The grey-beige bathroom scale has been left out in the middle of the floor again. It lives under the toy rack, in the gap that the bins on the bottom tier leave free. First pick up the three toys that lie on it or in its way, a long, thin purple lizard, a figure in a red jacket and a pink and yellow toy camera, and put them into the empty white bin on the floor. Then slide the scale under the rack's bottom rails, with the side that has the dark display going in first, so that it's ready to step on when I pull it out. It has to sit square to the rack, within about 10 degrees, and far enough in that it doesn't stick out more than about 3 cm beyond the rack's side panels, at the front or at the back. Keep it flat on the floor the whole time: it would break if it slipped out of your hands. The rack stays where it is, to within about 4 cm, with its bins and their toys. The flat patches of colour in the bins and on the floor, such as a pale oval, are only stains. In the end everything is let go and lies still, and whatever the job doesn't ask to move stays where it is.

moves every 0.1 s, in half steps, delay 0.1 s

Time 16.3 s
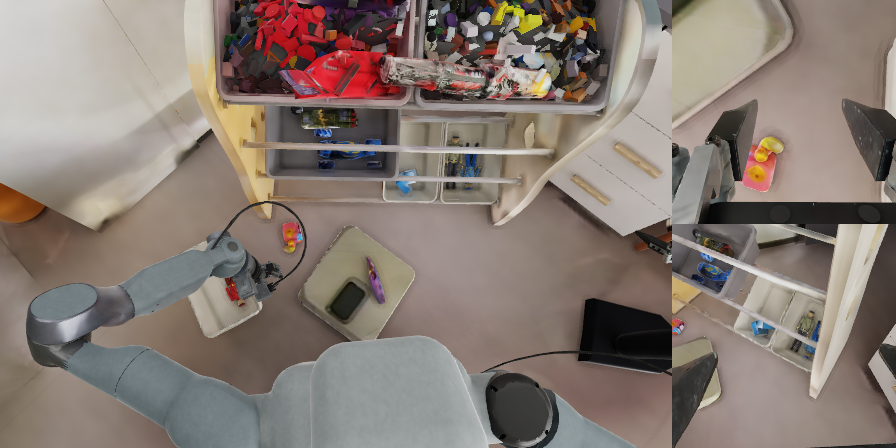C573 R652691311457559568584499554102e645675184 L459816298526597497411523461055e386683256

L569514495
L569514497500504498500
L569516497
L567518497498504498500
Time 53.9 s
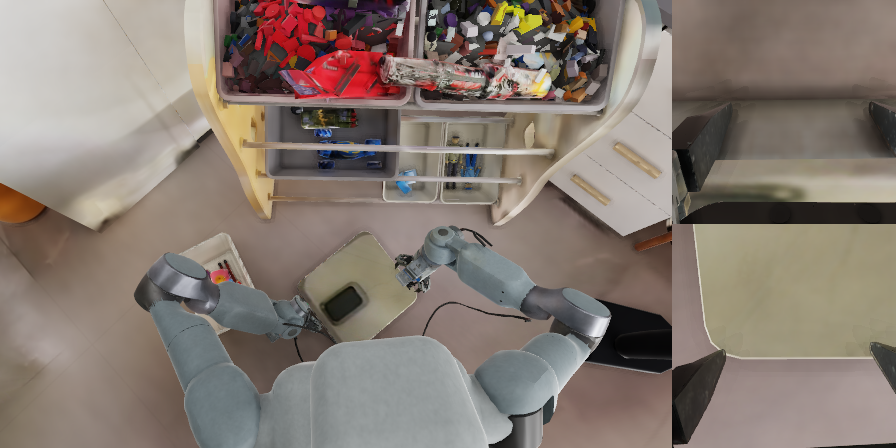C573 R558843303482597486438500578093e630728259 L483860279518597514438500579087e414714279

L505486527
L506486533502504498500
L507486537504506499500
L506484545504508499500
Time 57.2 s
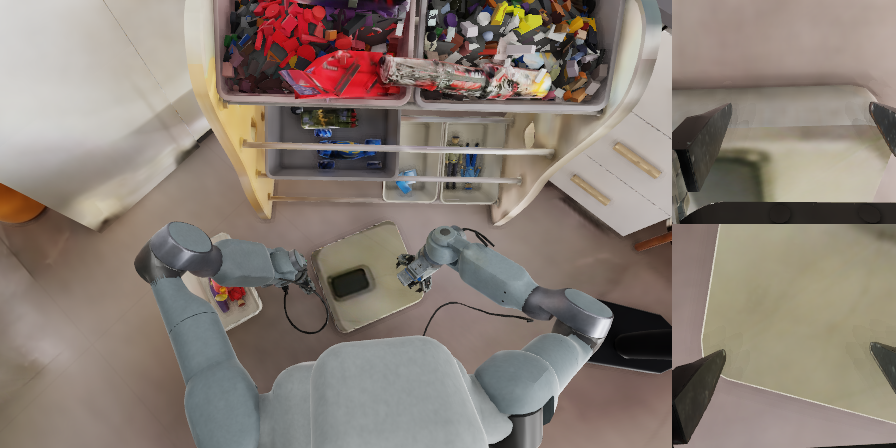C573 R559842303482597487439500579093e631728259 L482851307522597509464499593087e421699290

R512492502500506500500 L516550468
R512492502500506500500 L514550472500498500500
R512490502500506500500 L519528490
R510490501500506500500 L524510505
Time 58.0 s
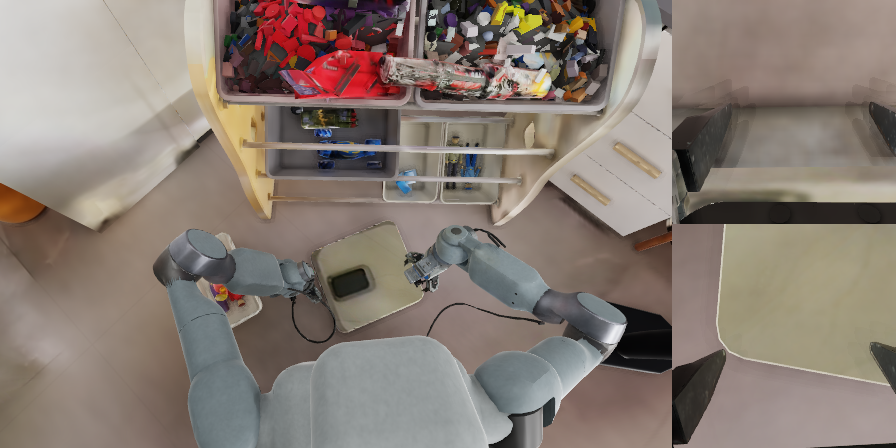C573 R564839304481597488446500584093e635724256 L487860302522597509463500593087e426707290

R512492502500506500500 L510490515
R512492502500506500500 L508490519500502500500
R514494502500506500500 L509490525500506500500
R512494502500506500500 L512488534502506500500
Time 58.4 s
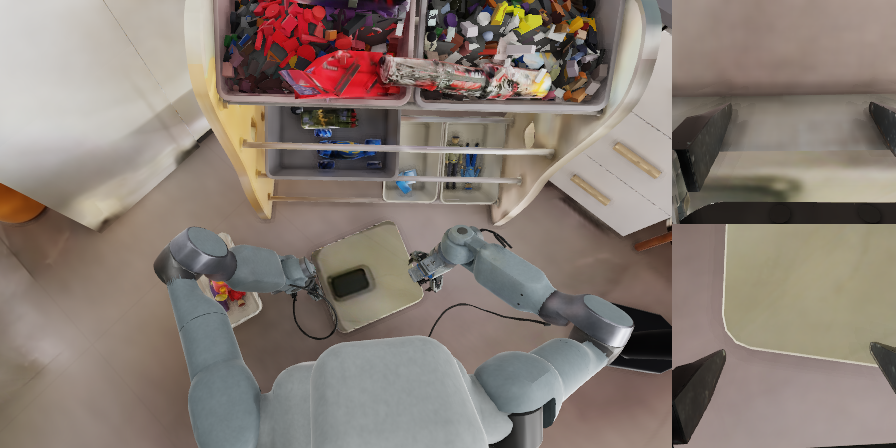C573 R567837304481597489450500586093e637722255 L487859304521597507464501593087e427706291

R514494502500508500500 L516486544504506499500
R514494502500508500500 L520484547504508499500
R516496502500506500500 L522484549504510499500
R514496502500506500500 L524486549502510498500
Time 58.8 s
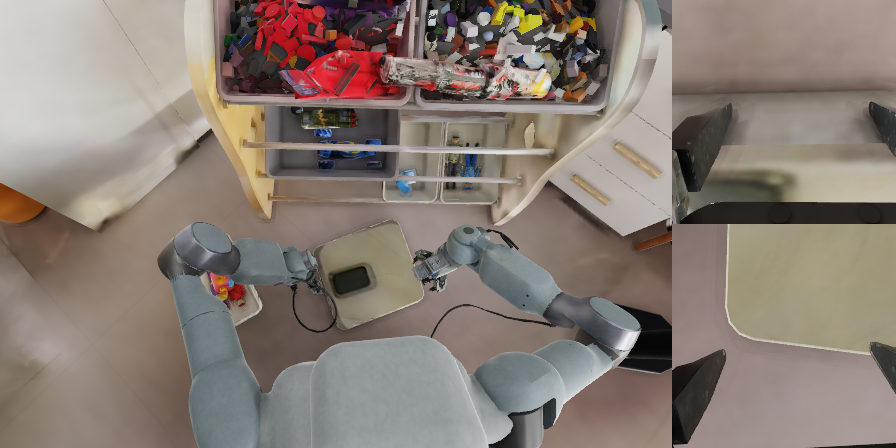C573 R570836304480598490454500589093e639721253 L488858309521598506469501595087e429704293

R514498502500506500500 L526486552502510496500
R512498502500506500500 L527484556504510497500
R512500502500506500500 L529484556504510499500
R514500502500506500500 L529484554504512499500
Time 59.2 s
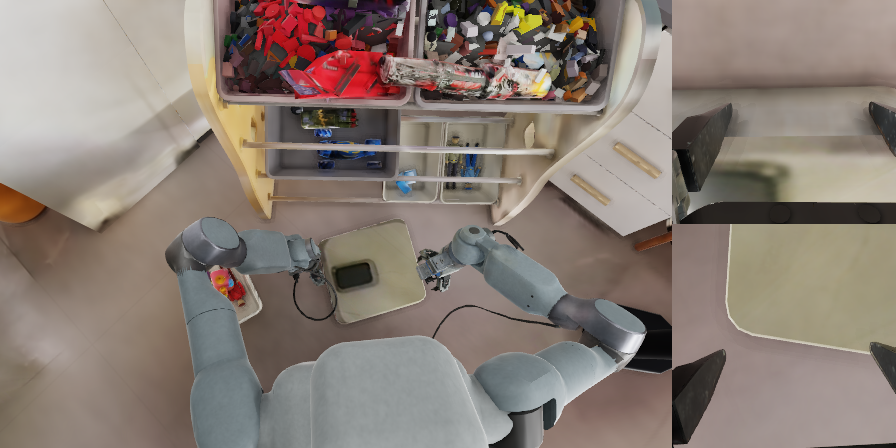C573 R573836305480597491458500591093e640719252 L491856316521598504476501597087e433703295

R514500502500506500500 L531484554504512497500e516502504
R516502502500508500500 L531486552502510496500e514506502
R516504502498508500500 L535486553502508496500
R520504501498508500500 L537484553504510497500
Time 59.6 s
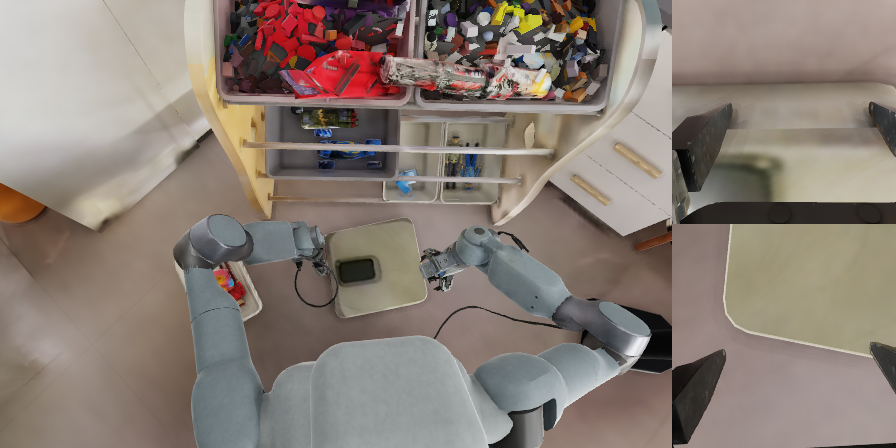C573 R575836305479597492462500593093e641718251 L494855323521598502484501599087e437703297

R520502503500508500500 L541482554504512497500
R522504503500508498500 L540484552502512496500
R500500500500500500500 L500500500500500500500
R500500500500500500500 L500500500
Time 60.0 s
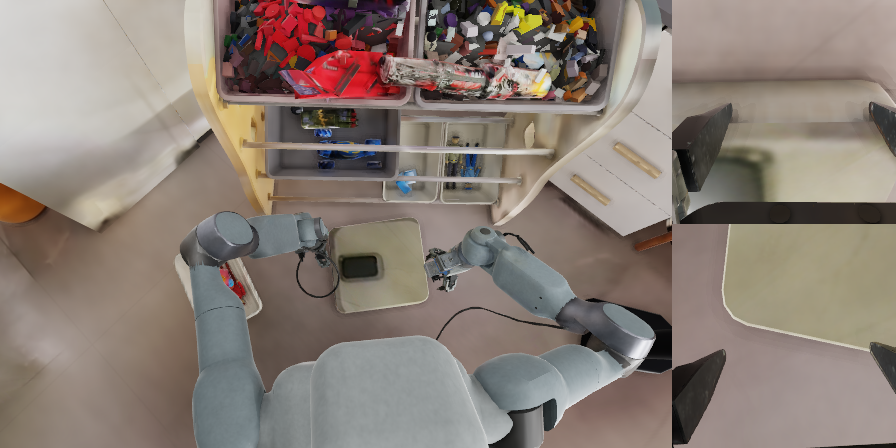C573 R578836306479597493467500594093e642717250 L496853329522598503488500599087e440702298

L507496509
L499498506
hold
hold
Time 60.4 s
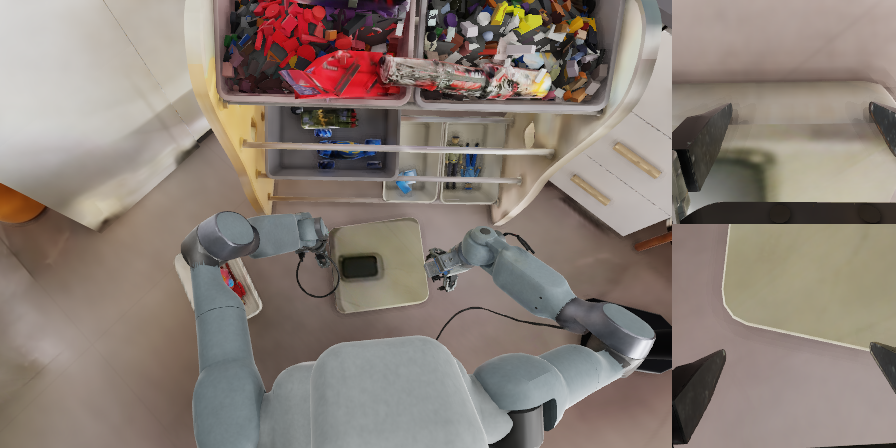C573 R578836306479597493467500594093e642717250 L496853329522598502489500599087e440701298

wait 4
R505504507500508500500 L490470499
R510506513500516500500 L480442497
R509506509500510500500 L486456502
R507508507500510500500 L489464494
R507512509500512500500 L483462490e461472491
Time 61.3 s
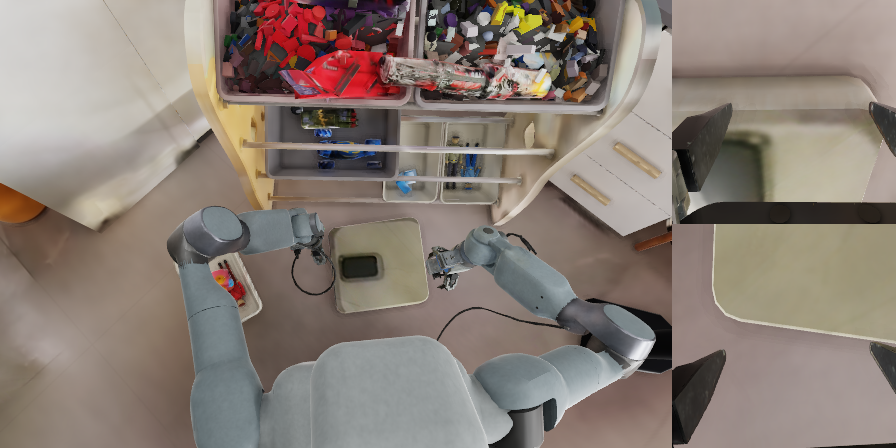C573 R579837307478597495474500597093e642717249 L493845329522598502489500599087e435695298

R509514509500510500500 L476460499e459472491
R505510509498508500500 L489466494
R505508507498508500500 L493472493
R503506506500506500500 L492478497
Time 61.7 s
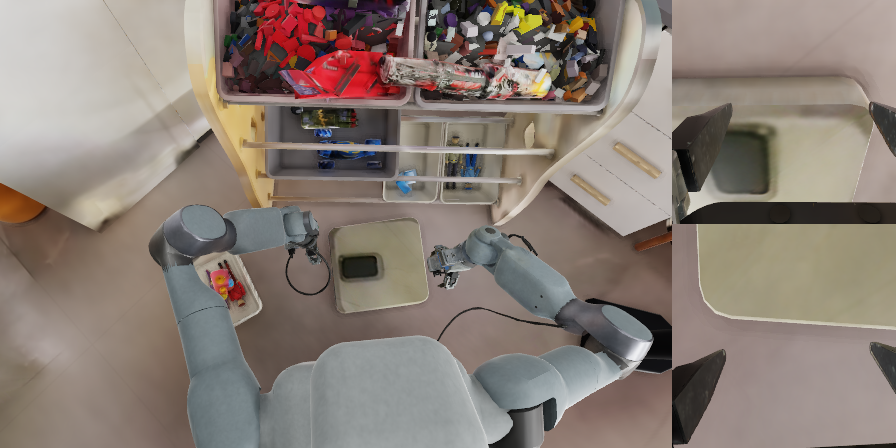C573 R581839309478597495481500598093e642719249 L489838328522598502488500599087e429690297

R505508507500508500500 L494490497
R503510506500508500500 L496498498
R505512507500508500500 L497500496
R503510504500506500500 L497500496
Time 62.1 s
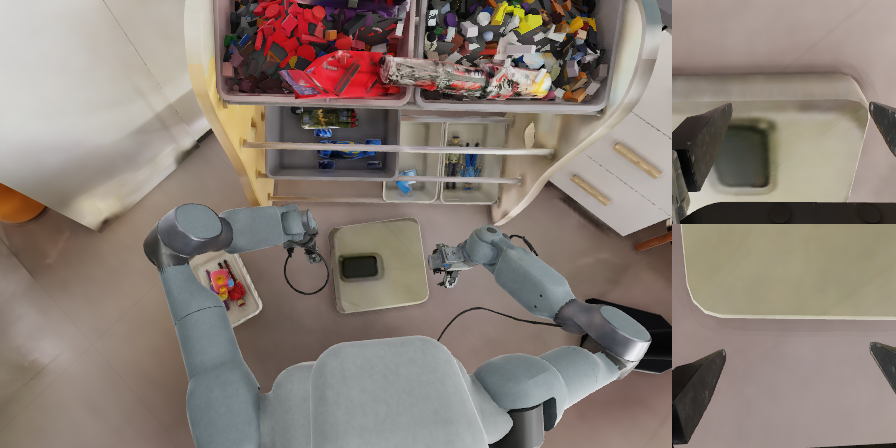C573 R582840310478597497487500599093e641719249 L489836329522598502488500599087e428688297

R505510505500506500500 L496500498
R503510506500506500500
R503508504500506500500
R500504502
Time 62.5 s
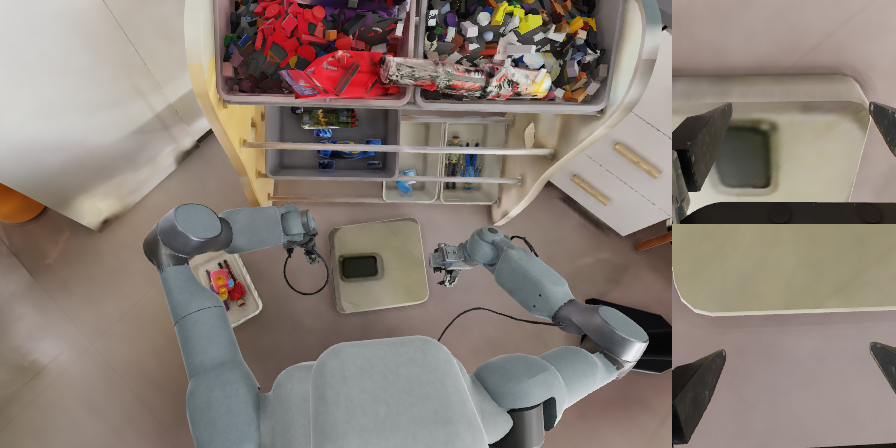C573 R583842311478597498491500600093e641720249 L489836328522598502489500599087e428688297

hold
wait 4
R498524500 L498500498
R496548499 L496500498502502500500
R497562494 L494502497
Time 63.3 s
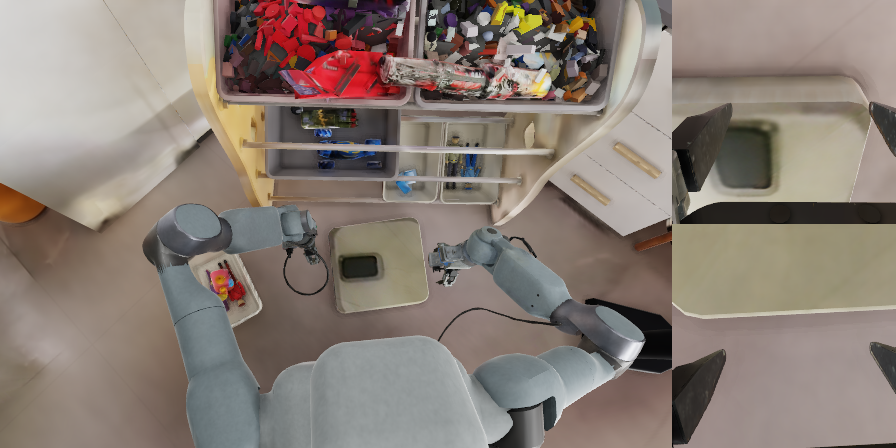C573 R582845312477597499492499600093e639722249 L488836328522598502489500599087e428688296

R501564494 L496502498500504498500
R502564496 L496500498
R501562496 L492500501500504500500
R492536497 L492502501
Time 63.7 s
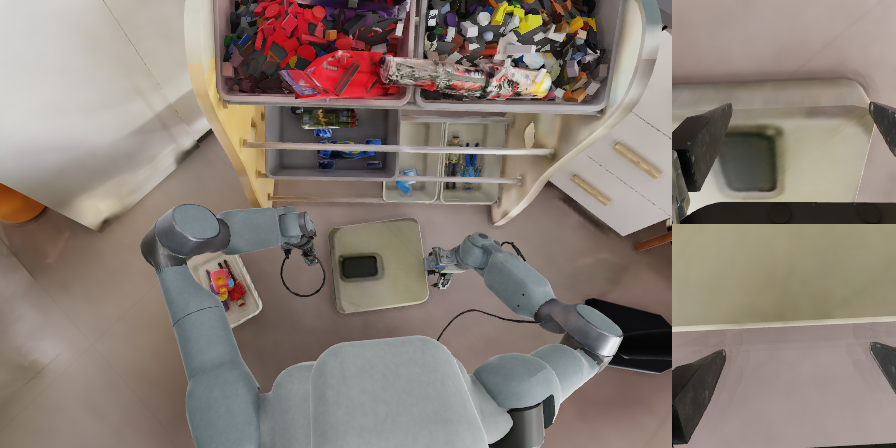C573 R581858312477597499492500600093e634729250 L487836327522598502491500600087e427688296

R482510498 L494502499500504500500
R482496498 L494502499500504498500
R481490493 L492502499502504498500
R485490492 L490504499502504500500
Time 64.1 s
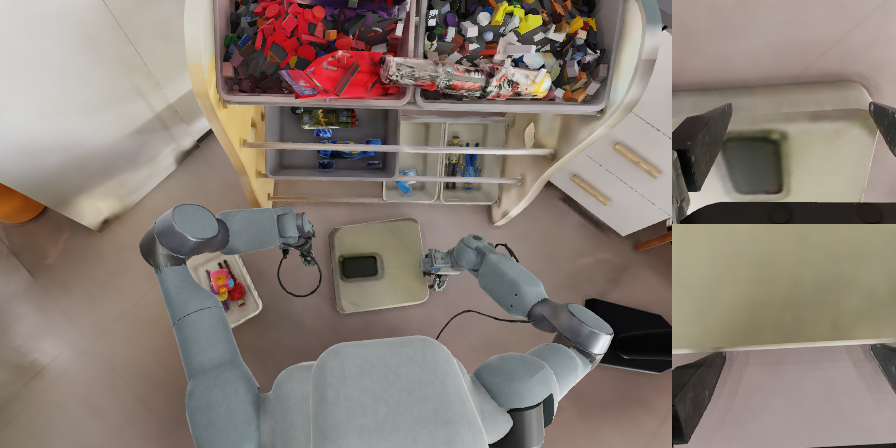C573 R579861311478597498493500600093e632731251 L485837326522597501494500600087e427687296

R487490490 L492504497500506500500
R483490488 L494502497500506498500
R478488485500502502500 L492502501500504500500
R472488480500504502500 L490504499500504500500
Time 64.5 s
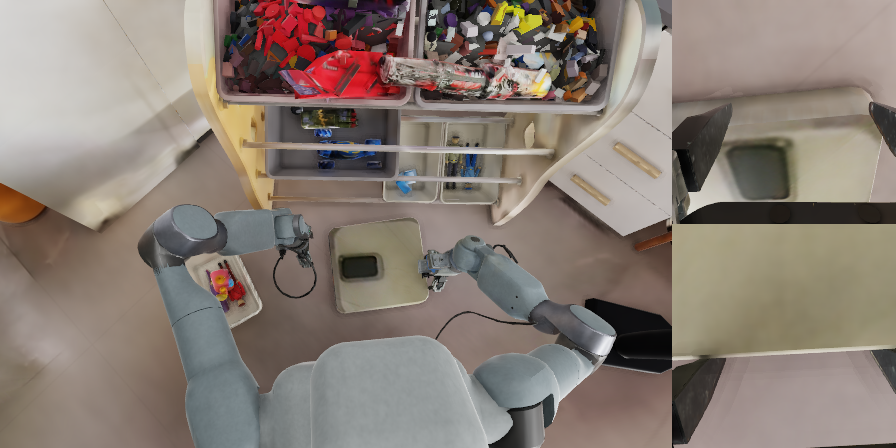C573 R578859310479598499493500600093e632731250 L483837325522597501498500600087e426687296

R467488476498504504500 L492504499500506498500
R459486473497504506500 L492504499
R459486474499506504500 L490506501502504500500
R455486474499506504500 L490506497502506500500
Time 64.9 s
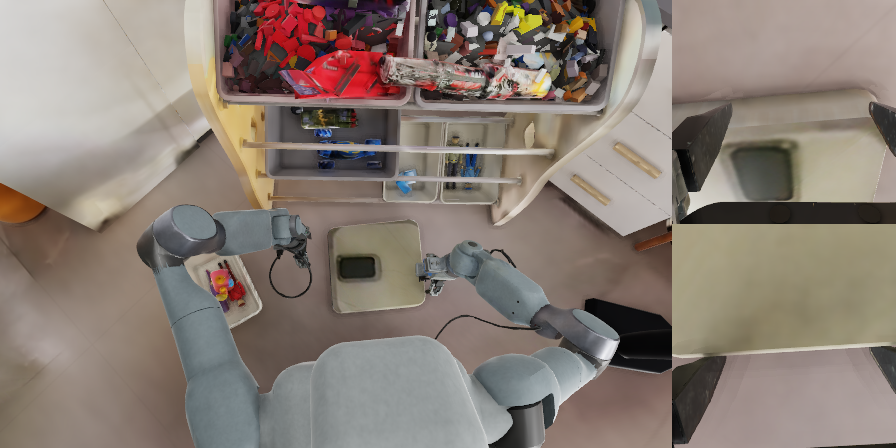C573 R576858306480598500499500600092e633730248 L482838325523597500502500600087e426687296

R449484471499506506500 L493506495
R449484471499508506500 L492506497500504500500
R450484469499508506500 L493506495500506498500
R445484471501508506500 L492506497500506498500
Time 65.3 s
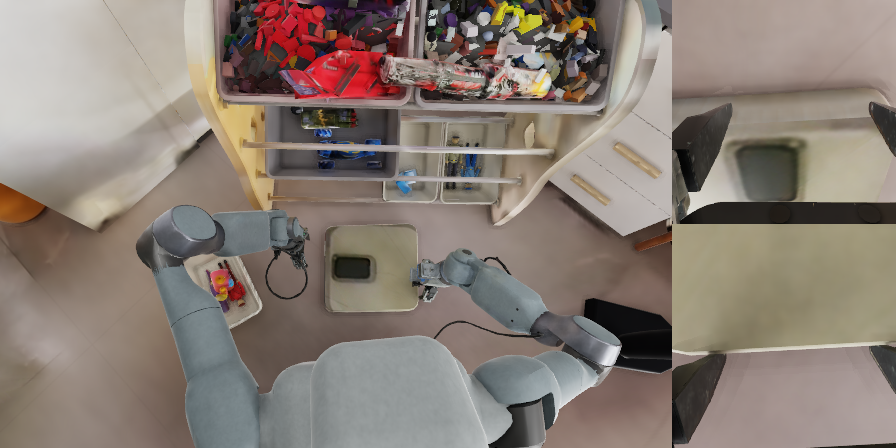C573 R570856301480598501505500600092e634731244 L480839324523597500506499600087e426687296

R445484471501508504500 L490506497
R441482470499508506500 L492506497500504500500
R435482469499508508500 L490506497500506500500
R437482472499508506500 L492506497
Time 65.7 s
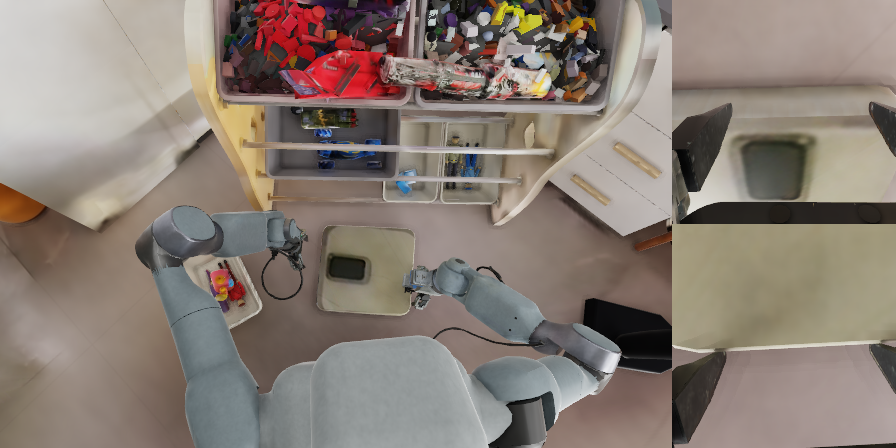C573 R565855296481598503513500599092e634732240 L478840323523597499509499600087e425687295

R435482471499508506500 L492506497500504500500
R435482473501508506500 L492508497500506500500
R433482475501508508500 L490508497
R458474480499504508500 L492506497500504500500
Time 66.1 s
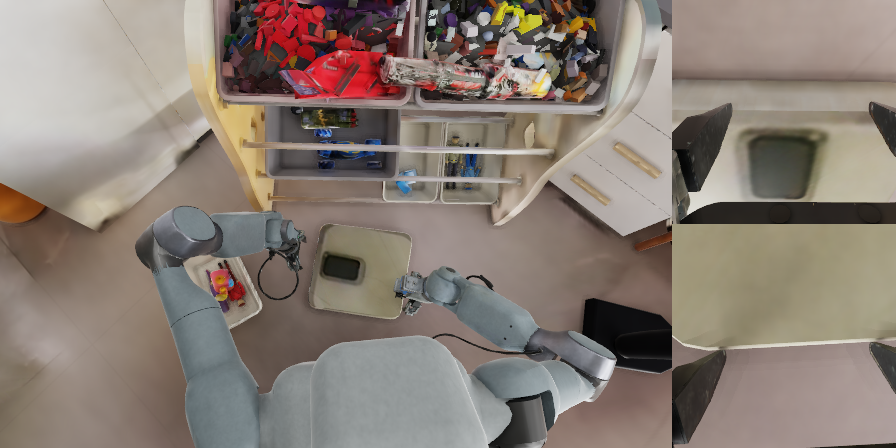C573 R558853291481598505521499598092e633734237 L476841323523597498512499599087e425688295

R483468488499498506500 L494504497
R503472492 L496504499500504498500
R508486497e508494487
R502486498e504498486 L496504499
